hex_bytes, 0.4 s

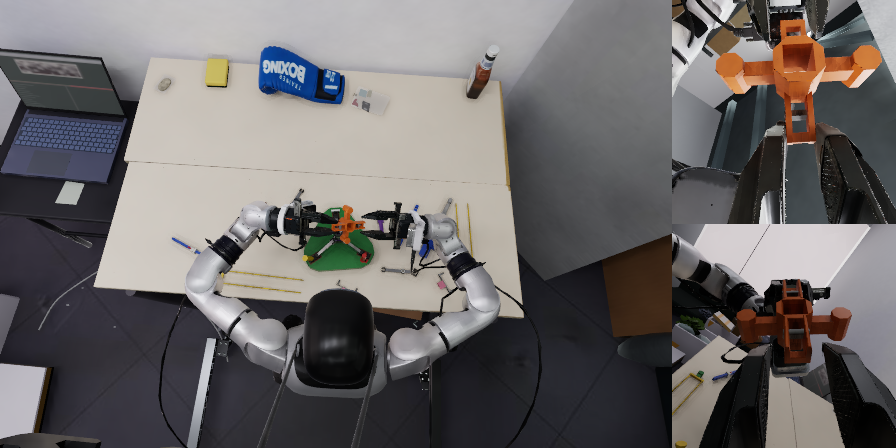R 75 763 268, -97 -22 -6, 9 -59 80, 29. L 4 737 255, 95 -22 -21, 3 -61 79, 15. Camera 1079, 1 94 33, 100 -1 0

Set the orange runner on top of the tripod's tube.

7FD80487080E7EB804FFF800800800800800800FFF
